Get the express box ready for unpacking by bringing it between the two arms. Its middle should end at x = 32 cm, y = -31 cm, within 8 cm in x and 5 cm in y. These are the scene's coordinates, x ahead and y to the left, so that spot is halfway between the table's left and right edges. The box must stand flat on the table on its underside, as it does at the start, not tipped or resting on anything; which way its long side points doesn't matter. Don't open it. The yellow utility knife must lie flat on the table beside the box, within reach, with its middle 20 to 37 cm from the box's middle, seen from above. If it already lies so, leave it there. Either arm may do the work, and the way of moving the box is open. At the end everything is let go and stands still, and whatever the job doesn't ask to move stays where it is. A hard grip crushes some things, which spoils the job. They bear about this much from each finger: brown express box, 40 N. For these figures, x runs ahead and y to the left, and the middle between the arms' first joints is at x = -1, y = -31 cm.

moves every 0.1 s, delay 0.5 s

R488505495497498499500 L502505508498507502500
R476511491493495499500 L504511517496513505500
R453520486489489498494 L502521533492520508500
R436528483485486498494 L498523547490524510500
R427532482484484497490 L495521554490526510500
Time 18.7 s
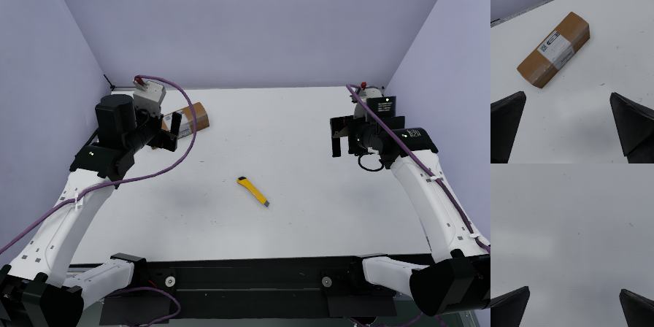C559 R571660361502571570599488510095 L441647369519541589595516472095

R425532482484483497494 L495522554490528510500
R428530484486484497490 L496526548489529509500
R428527487487483498494 L496529544488529509500
R427529487487483499490 L495533541487528509500
R426532486486482500494 L494536538486527508500
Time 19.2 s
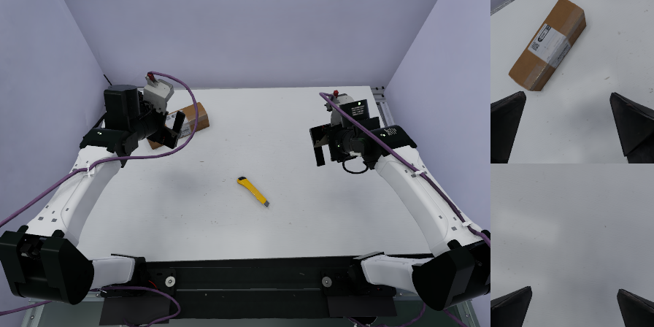C559 R556667357492579560596489527089 L440658379528554580588518457095

R432532487487484500490 L494534534486525507500
R438530487488485500494 L493532529487522505500
R451521492491489501490 L494521524492517503500
R461514495494492501493 L495512521496512501500
R476504498497495502495 L497502508497508500500
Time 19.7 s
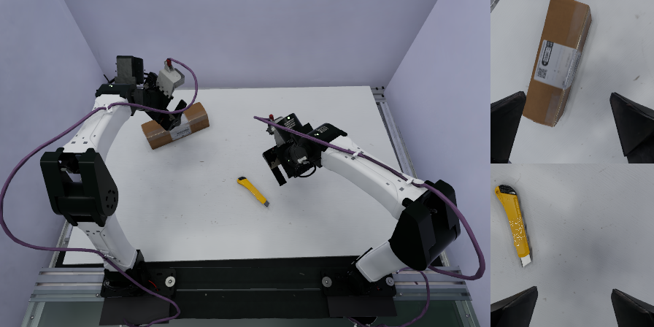C559 R527684349485591538584492554076 L438672401540570559570518431095

R486497500499497502500 L498495501499505498500
R492493500 L498495492498503497500
R493492501 L499494492498502497500
R493492502 L498494494499502497500
R494492502 L498493495499502497500
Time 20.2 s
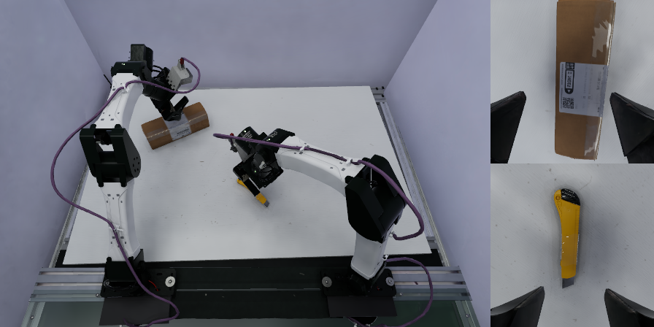C559 R508697345483596521573498568063 L436684417544579543553517417095

R494493501 L498492497500501497500
R497497499 L499492499
R500500498 L500494501
R501501498 L502496501
L501496501
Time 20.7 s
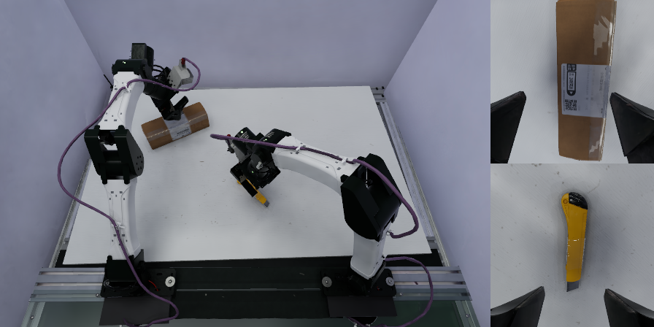C559 R507697345482596520572499569062 L436685416545580540550515415095

L501496501
L501496501
L500496501
L500497501
L500497501
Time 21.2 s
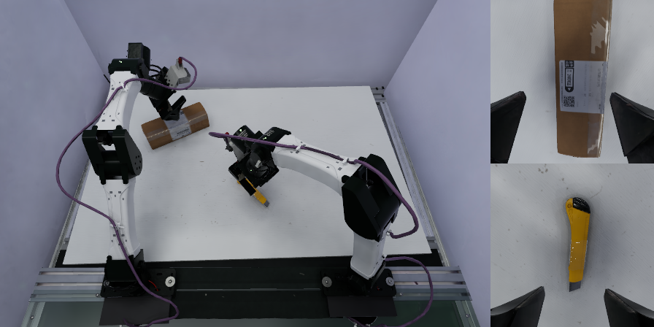C559 R505696345481596520572500570062 L435684416547579540550513414095

L500496501
L501497501
L500497501
L500497501
L501497501
L500497501
L500497501
L500497501
L500497501
L500497501
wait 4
R499506502499501498500 L501506497499501501500
R499511504497502497500 L502512493497501502500
R497520507496504496500 L502525490494501502500
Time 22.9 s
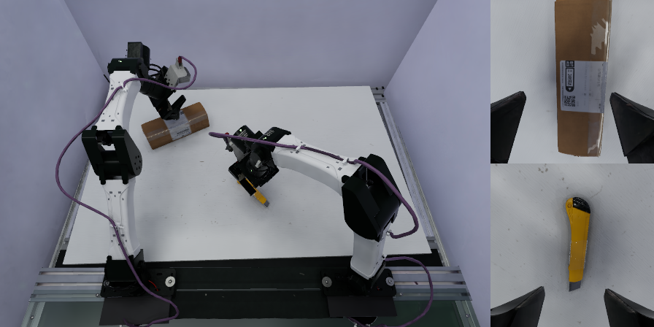C559 R505696345481596520572500570062 L435683416547579540550514415095

R494522511496505496500 L502538488491502501500
R492522513497505498500 L501549491490501500500
R491521514499504499500 L500555493489501498500
R492518511500504501500 L500557495489501498500
R492515511501503502500 L501559495488501497500
R493509511502503502500 L502559492488502497500
R495506509502503502500 L501555490488502497500
R497502507502503501500 L501542490490501497500
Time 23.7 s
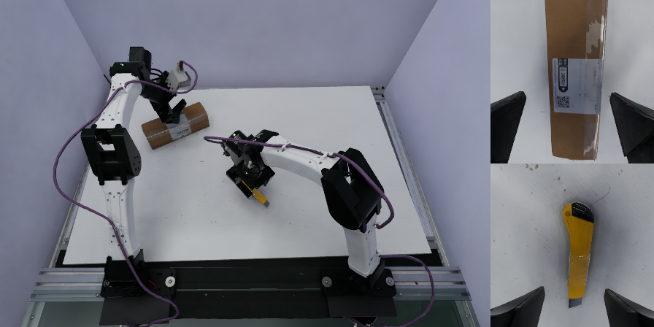C559 R504706346487598514572499569062 L435688414547580537550511414095

R498499506501503501500 L501533491491501497500
R499498505501503501500 L501531491491501497500
R499498505501503501500 L501529492491501497500
R499498505501503501495 L501529492491501497491
R499498505501503501495 L500529491491501497491
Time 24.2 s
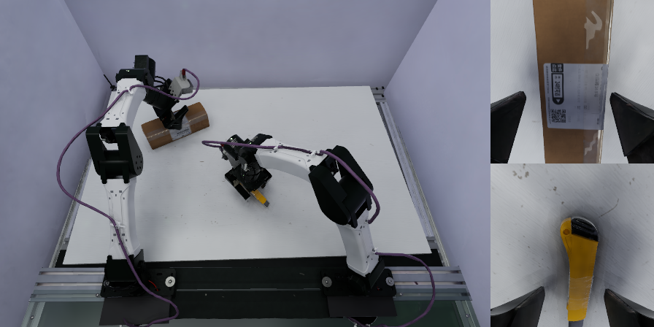C559 R503712347488598513572499569062 L435696414547581534550507414095

R499498504501503501491 L500529489491501497482
R498498504501502501491 L500529489491501498482
R498498504501502501491 L499528490492501498482
R498498503501501501491 L497523493494500499482
R499499502501500501491 L497518494495500500482
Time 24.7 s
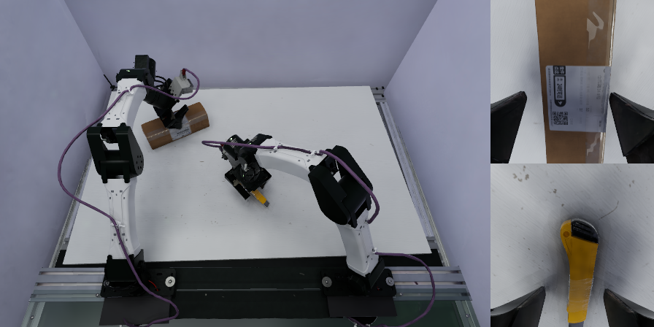C559 R503712347488598513572499569060 L435696415548581534550507413090

R499499501500500500491 L497517494495500501491
R500500500500500500491 L497517494495499501491
R500500500500500500491 L497517494495499502491
R501500499500500500491 L497517494495499502490
R501500499500500500491 L497517494495499502490
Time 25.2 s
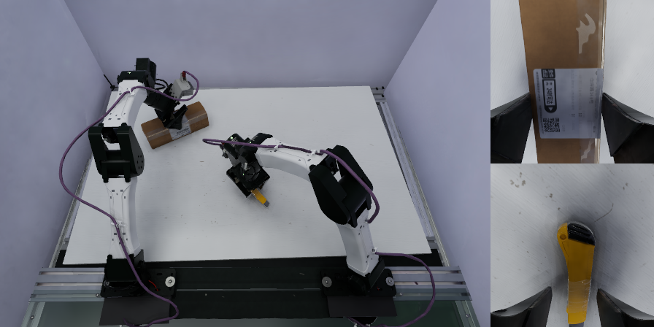C559 R503712348488598514574500567045 L436699414551580531549503413071

R501500499500500500491 L497517494495499502490
R501500499500500500491 L497517494495499502490
R501500499500500500491 L497517494495499502490
R501500499500500500491 L497517494495499502490
R501500499500500500495 L497517494495499502490
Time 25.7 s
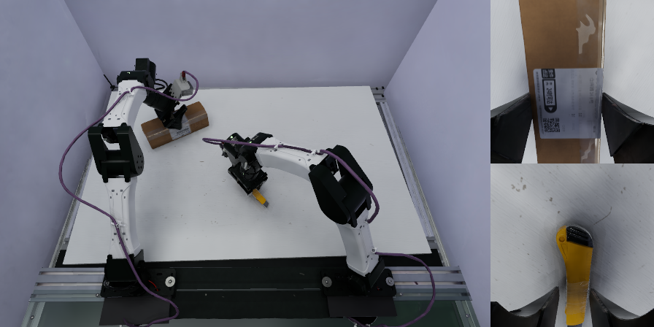C559 R502712349487598514574500567029 L436699414551580531548503413071

R501500499500500500495 L497517494495499502490
R503495497499499499495 L498511491494499502490
R506490495498499498506 L498505489493499502490
R508479495 L502492484494499502490
R510469495 L505480479495499502490
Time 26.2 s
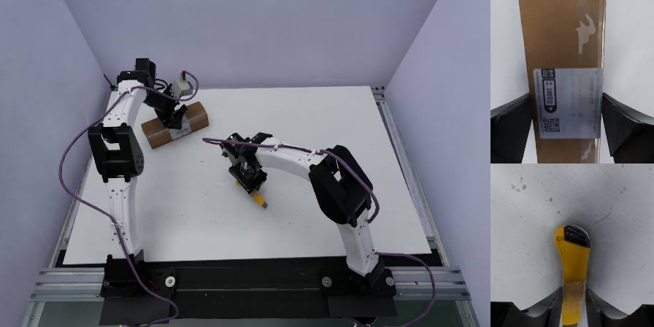C559 R502712349487598514574500567023 L436699414551580531548503413071

R509463498499499499500 L509473474496499502490
R506458503502499502500 L512467467496499502490
R502463504503499503500 L512467471497499502490
R501471503503498503500 L509468480
R500478501502498502500 L508469491
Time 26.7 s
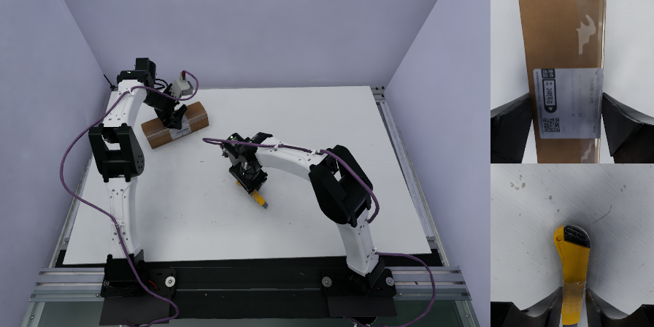C559 R503711348488598513574500567023 L436699414551580530548502413071

R499483500 L505469496504498501490
R499483500 L505469497504498501490
R499483501502498502500 L505469497504498501490
R498484501502498502500 L505470498504499501490
R498487501 L504472500505499501490
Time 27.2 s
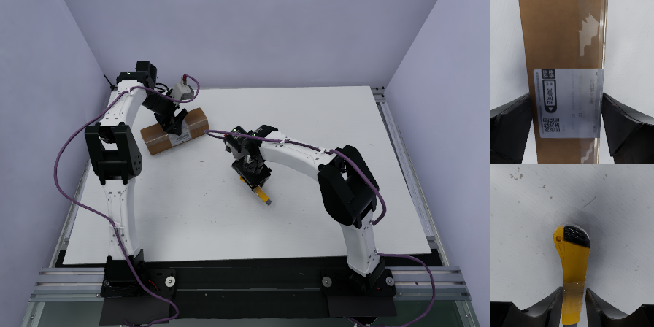C559 R505705349489598513576500565023 L437698406551583524548496412071

R498492501 L502478502505500501490
L499487503504500500490
R501504499 L499497503
R500504499 L498504503
R500504499 L498505503
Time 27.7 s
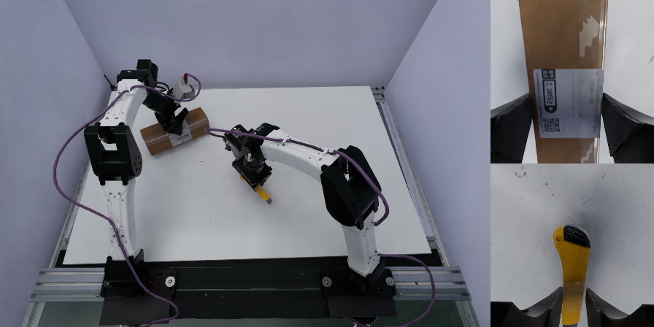C559 R505702349488598514575500566023 L439695405550583524549496413071

R500504500 L498505503
R500504500 L498505503
R500504500 L498505502
R500504500 L499505502
R500504500 L499505502
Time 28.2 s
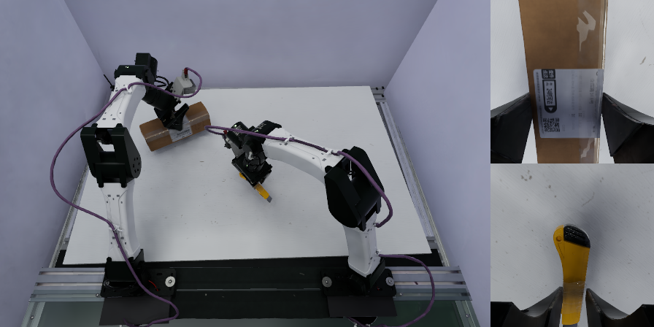C559 R505700349487598515574500567023 L440689405550582527549499413071

R500504500 L499504502
R500504500 L499504502
R500503500 L499504502
R500503500 L500504502
R500503500 L500504502
R500503500 L501502502
R500503500
R500503500 L501498501
R500502500 L501498501
L501498501
L501498500
L501498500
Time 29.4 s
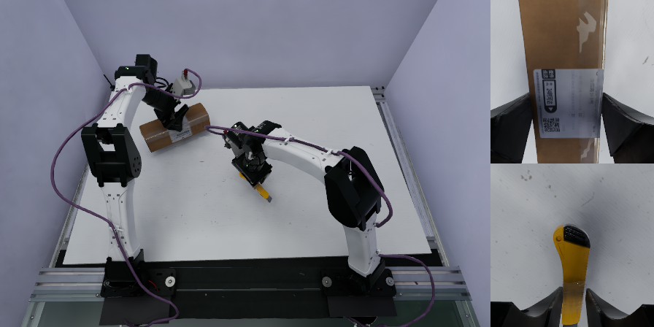C559 R505700349487598515574500567023 L439691405550583527549499413071

R510500502 L511496497502498500490
R519500504501499501500 L520495495503497500490
R538499506501501500500 L539494480503496500490
R554495507501503501500 L555484467503496500490
R564486509502505502500 L570473457505496500490
R567480511504507504500 L575467456507495500490
R569482510504507503500 L572472455506494500490
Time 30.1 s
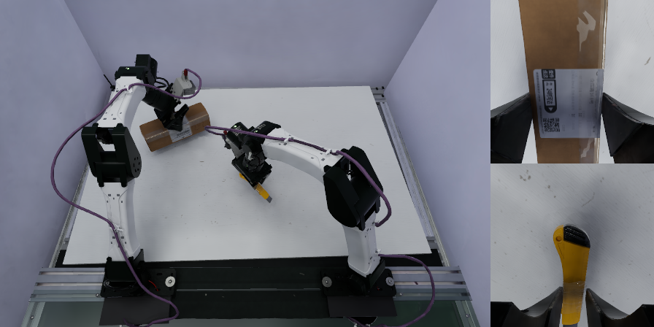C559 R506701349488598515574500567023 L439692405550582527549499413071

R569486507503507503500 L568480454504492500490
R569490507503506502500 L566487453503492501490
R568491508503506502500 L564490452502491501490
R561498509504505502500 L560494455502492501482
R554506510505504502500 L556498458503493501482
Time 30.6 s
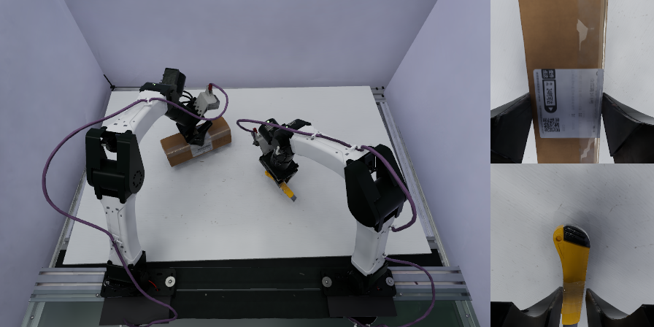C559 R529702352491599513581499559023 L462692389551583525547497412071

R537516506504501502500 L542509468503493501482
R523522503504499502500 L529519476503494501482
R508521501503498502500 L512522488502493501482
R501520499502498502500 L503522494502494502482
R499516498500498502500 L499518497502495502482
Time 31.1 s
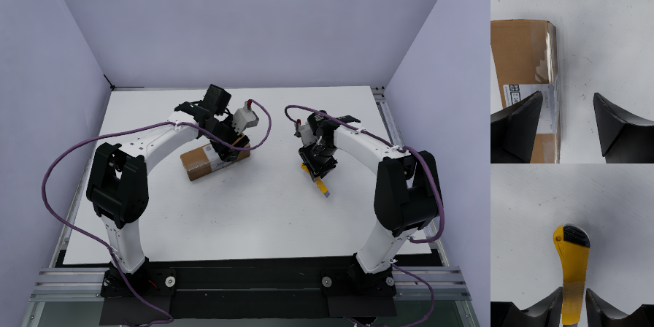C559 R557702357493598516589499546023 L491688370552582525545499411052

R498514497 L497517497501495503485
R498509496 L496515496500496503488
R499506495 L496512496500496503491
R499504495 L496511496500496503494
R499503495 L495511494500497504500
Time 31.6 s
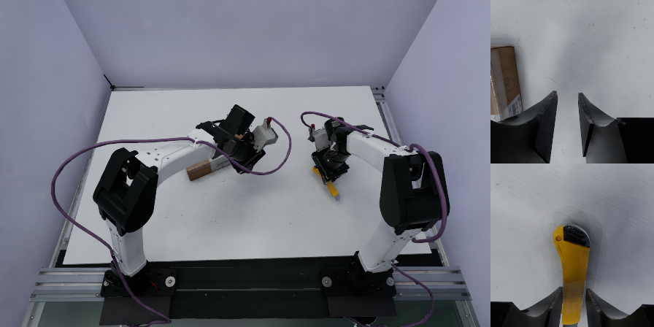C559 R565709357493598518590498544023 L502694362552581526546499411020

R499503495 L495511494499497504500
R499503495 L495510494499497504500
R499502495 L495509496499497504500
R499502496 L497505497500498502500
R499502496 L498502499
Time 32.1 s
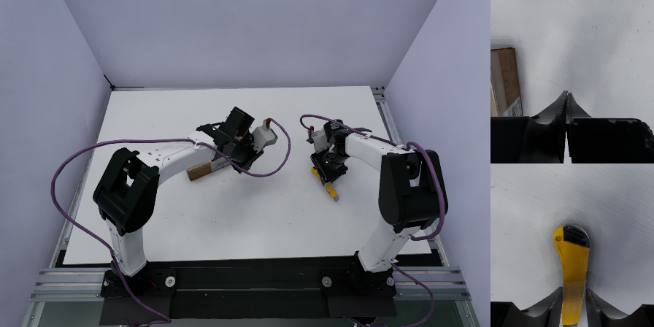C559 R565711358492598519589499545023 L502696362553581527546499411000

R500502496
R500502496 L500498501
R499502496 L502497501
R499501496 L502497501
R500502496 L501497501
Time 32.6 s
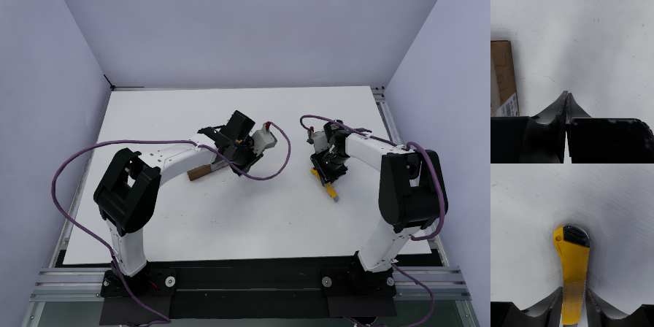C559 R565712357492598518589499545023 L500698361549583527549500413000

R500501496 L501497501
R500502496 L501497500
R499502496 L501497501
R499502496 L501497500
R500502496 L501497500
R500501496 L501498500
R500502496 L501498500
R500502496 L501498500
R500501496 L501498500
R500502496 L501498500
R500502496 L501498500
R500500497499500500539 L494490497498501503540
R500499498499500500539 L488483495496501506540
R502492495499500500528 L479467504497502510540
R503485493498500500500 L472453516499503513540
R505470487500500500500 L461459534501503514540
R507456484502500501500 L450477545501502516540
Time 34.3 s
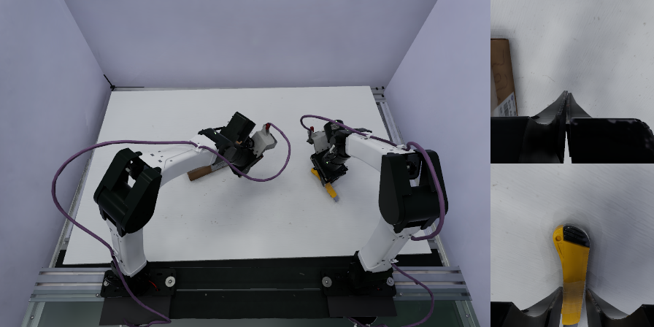C559 R565712357491598518589500545028 L500699360549583528549500413003

R505441480508500503500 L444505544497500518518
R503435475512500505500 L446525539493500519511
R501446473511500505500 L458528528493500516500
R500460473508500504500 L469520522495500512500
R499479481503500502500 L479513512496500509500
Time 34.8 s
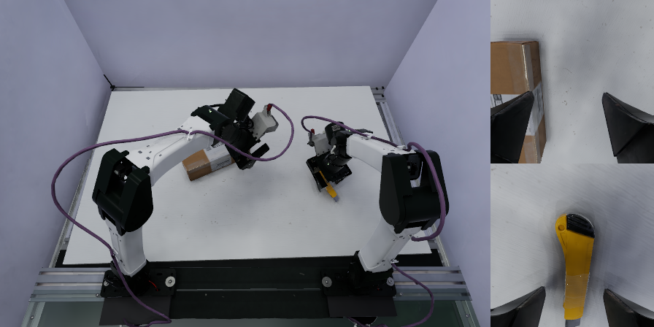C559 R566710354491598515589501546061 L498680368547583531547506412080

R500492487 L485511506497500507500
R500497492 L488513501496500506500
R500497495 L488516499495500506500
R500496497 L488515499495500506500
R500496497 L488515500495500506500
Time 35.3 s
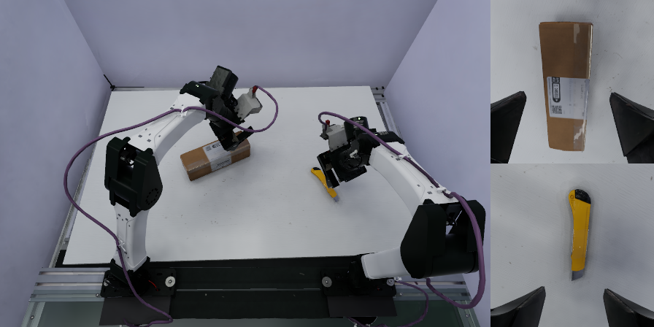C559 R567690348485594531589499546061 L484681383536588532548512413094

R500496498 L489514501496499505500
R500496499 L492510501497499503500
R500496500 L496503500
R500496502
R500497502 L502497500
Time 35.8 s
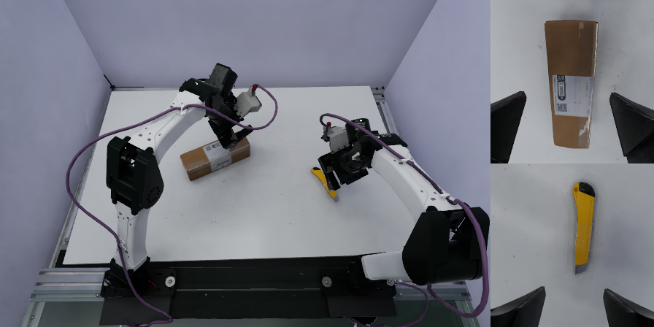C559 R567690346485594530589500546061 L483681384535588531546513412094

R500498502 L502498501
R500498502 L502498501
R500498502 L502498500
R500498502 L502498500
R500498502
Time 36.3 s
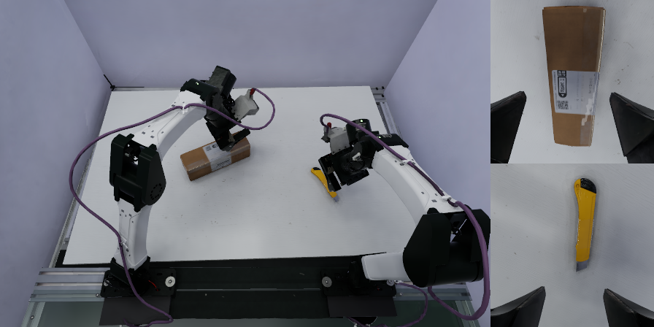C559 R567689345485594529589500546061 L480685384531591528547511412094

R501498502
R501498502
R500498502
R500498502
R500499502
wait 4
L497506497499500501500
L492513495498501503500
L488526493495501504500
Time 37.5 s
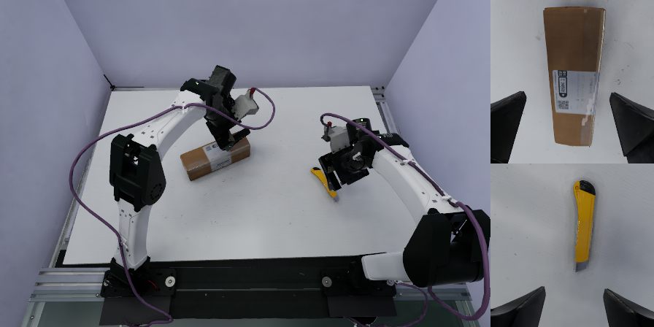C559 R567689345485594530589500546061 L480684384531591528547511412094

L484538491493501504500
L483546493493501502500
L484551496493500500500
L485549497494500498500
L488546497494500498500
L491539495494501499500
L492533494494501500500
L494524495495501500490
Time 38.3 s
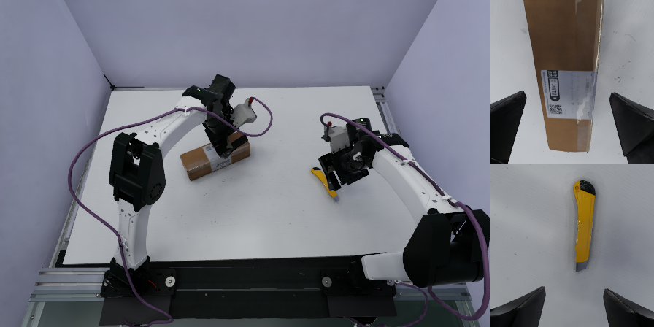C559 R567689345485594530589500545061 L478693381528593523546508411094

L494519495495501500490
L494516495496500500481
L494516495496500500481
L494516494496500501481
L494516494495500501481
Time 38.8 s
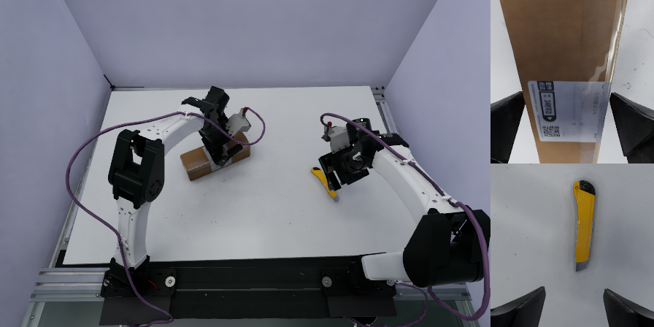C559 R567689345485594530589500545061 L474703380529594519547504412093

L493516494496500501481
L494515494496500501490
L493515494496500501490
L493515495496500502490
L493515495496500502490
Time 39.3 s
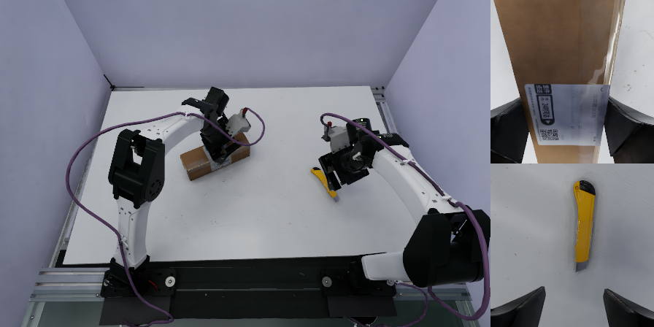C559 R567689345485594530589500545061 L475704380530593519546503411071

L493515494496500502490
L493515495496500502490
L493515495496500502490
L493515494496500502490
L494515495496500502490
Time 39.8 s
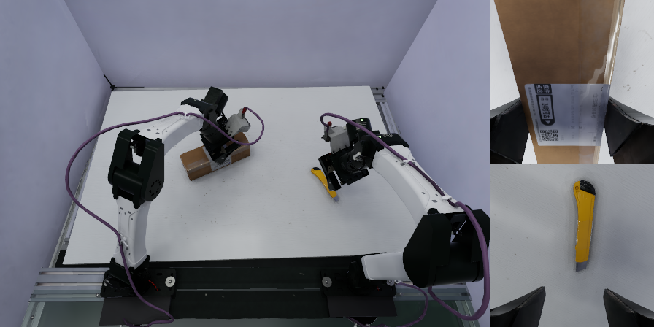C559 R567689345485594530589500545061 L475704380532593518546502411071

L494515494496500503490
L493515495497500503490
L493515495497500503490
L498499494497499502490
L503484493498499501490
L511475489499498501490
L520467484500497500490
L534467477501497500490
L546468472503497499490
L552469468504498498490
L551470466505497498490
L544474471506496497490
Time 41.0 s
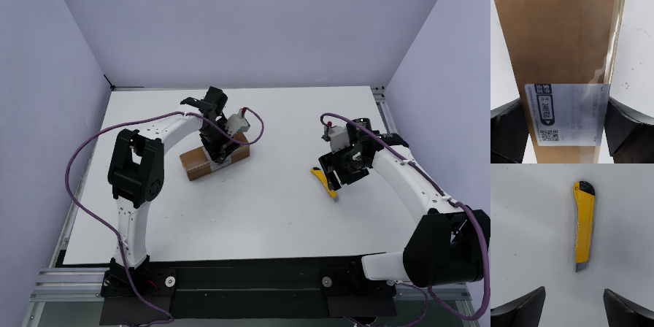C559 R567689345485594530589500545061 L475704379531593517547500412070

L540479475507496497490
L528486486507496496490
L521492493507497496490
L512495496505497497490
L509498497504497497490
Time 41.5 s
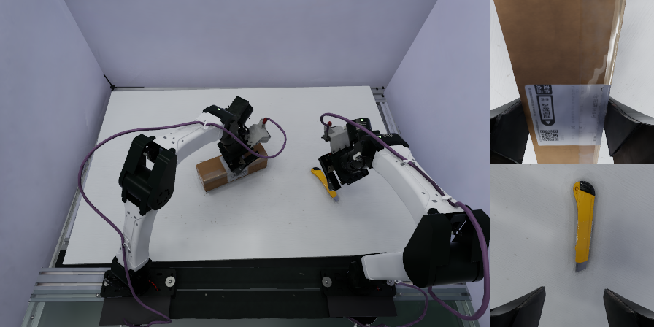C559 R567689345485594530589500545061 L491703367530594513544498410070

L507500497503497498490
L506501497502497499490
L506501497502497499490
L506501497501497500490
L506501497501497500490
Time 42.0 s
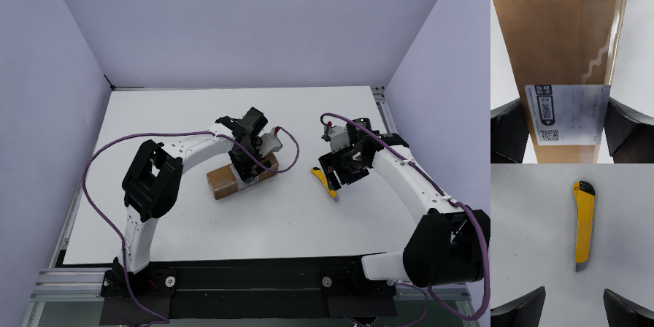C559 R567689345485594530589500545061 L498704362531594516544501410070

L506501497501497500490
L505501497501497500490
L505501497501497500490
L505501497
L505501497
L502499497500499500526
L499498498499501501526
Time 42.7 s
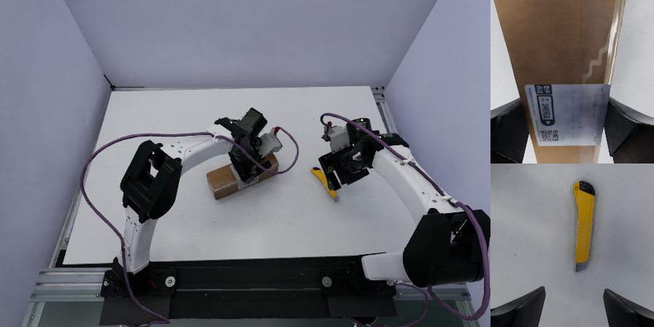C559 R567689345485594530589500545061 L499704362532593517544501410070

L496490496499501501522
L494482494
L492465491499502499500
L489447490500502497500
L487427486504501492500
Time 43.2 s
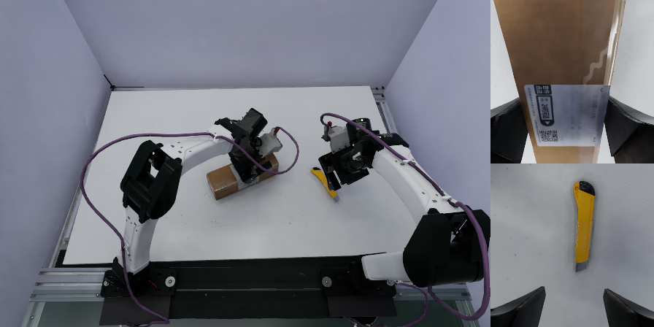C559 R567689345485594530589500545061 L499704362532593517545501411083

L485409484509501486500
L485413482510501485500
L483432476508501488500
L488463481503501494500
L491486486
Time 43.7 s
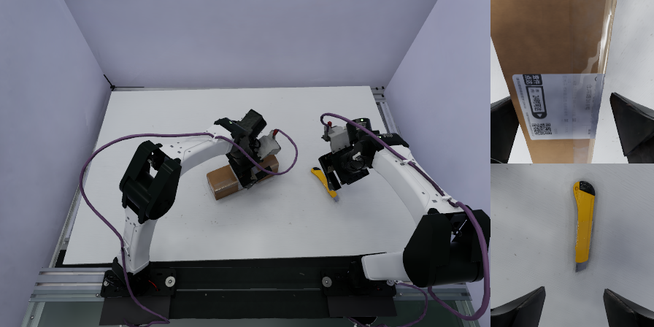C559 R567689345485594530589500545061 L496703359530595514545499410095

L495495492
L495495493
L496495494
L496494494
L496494495
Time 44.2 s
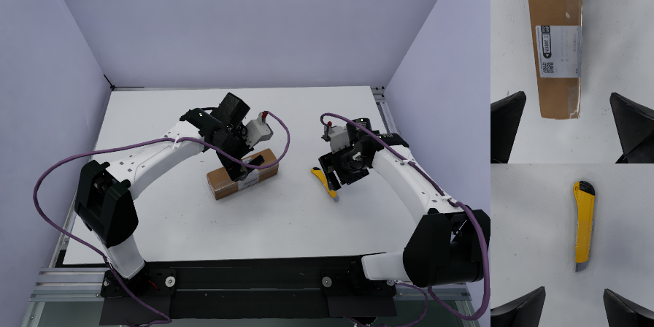C559 R567689345485594530589500545061 L493678354543587525545503411095

L497493497
L498493499
L499492500
L500493501
L501494502
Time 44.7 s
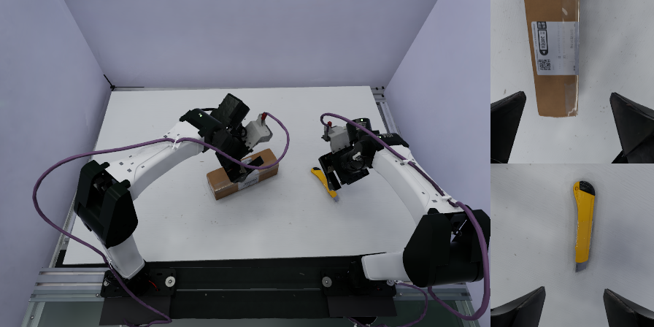C559 R567689345485594530589500545061 L492679353543588523545502411095

L501497502
L501500502
L501500502
L501500502
L501500502
